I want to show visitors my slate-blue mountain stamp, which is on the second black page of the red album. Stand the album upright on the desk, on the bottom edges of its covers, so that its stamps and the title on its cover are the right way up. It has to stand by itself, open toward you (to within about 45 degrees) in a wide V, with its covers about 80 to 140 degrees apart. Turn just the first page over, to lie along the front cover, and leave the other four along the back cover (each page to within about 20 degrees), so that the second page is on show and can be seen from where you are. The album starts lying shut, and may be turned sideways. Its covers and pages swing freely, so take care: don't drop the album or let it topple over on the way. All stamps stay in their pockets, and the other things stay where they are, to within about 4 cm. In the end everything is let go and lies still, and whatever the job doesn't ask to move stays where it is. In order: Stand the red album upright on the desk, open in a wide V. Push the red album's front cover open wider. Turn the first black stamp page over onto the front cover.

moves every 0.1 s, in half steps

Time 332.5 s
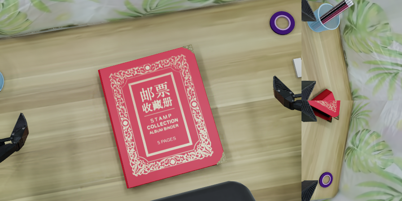C578 R577726318466560572591501541108e592711196 L412727295508560580600500490109e438714177

R496526496495506508472 L511520509499496494475
R493550489491512513472 L522540520495492490475
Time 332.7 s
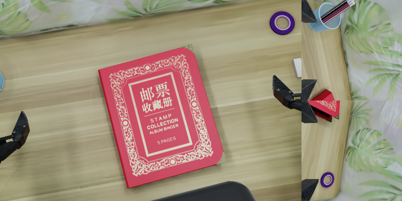C578 R577729317467561572592504539098e590712195 L413729296507561579600498493099e439715179

R479576470482518521460 L543558534491488483460
R468586455476522522460 L556564545492484481460
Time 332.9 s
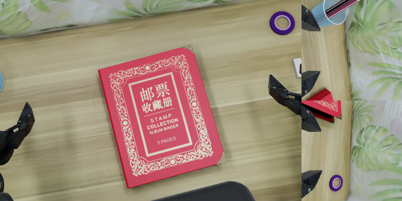C578 R575737314468563571594513531072e584713193 L417736299506563578600492498073e443717183

R453582436472522520460e445500467 L568562554490486481460
R446568427473520516460e469488461 L571556556490486481460e542520568
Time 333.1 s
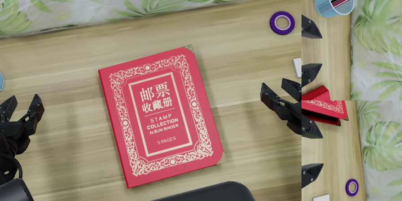C578 R570745308469568567595522522046e579712190 L423742304506566575599486505047e448719189

R445552417471516512460 L573544563491488483460
R445542413471514508461 L575542561489488485460
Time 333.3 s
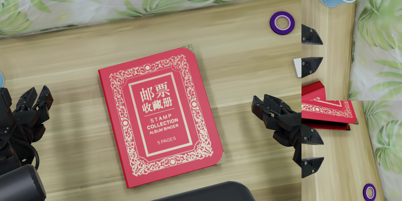C578 R563750299469573561595528514020e578710186 L431747310506568573598481510019e452720196

R451530411474514502473 L579534565489488487473
R450530405472512500488 L573530563489488489489
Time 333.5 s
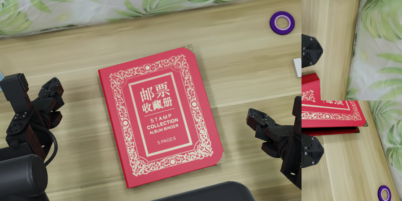C578 R558752291472578556595530506000e579708182 L439751316505571570596477515000e452721202

R448526403470510497500 L571528564487488489500
R440520404472508498500 L575526567487488489500
